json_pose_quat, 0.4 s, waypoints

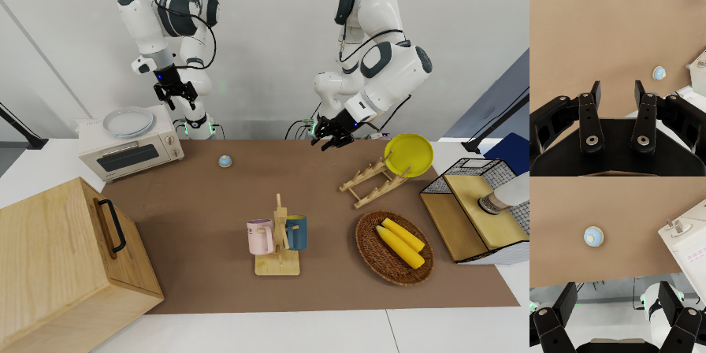R 306 -321 280, 6 17 -98, -21 -96 -18, 87. L 501 179 286, -6 -49 -87, -11 -86 49, 45. Camera 1011 -44 797, -59 5 -81, 3 100 4
{"right": {"position": [0.306, -0.321, 0.280], "rotation": [0.087, -0.990, 0.108, -0.023], "gripper": 0.087}, "left": {"position": [0.501, 0.179, 0.286], "rotation": [0.253, 0.965, -0.061, -0.016], "gripper": 0.045}}

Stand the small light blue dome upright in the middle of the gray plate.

{"right": {"position": [0.325, -0.211, 0.150], "rotation": [0.020, -0.995, 0.096, -0.003]}, "left": {"rotation": [0.253, 0.965, -0.062, -0.016], "gripper": 0.046}}
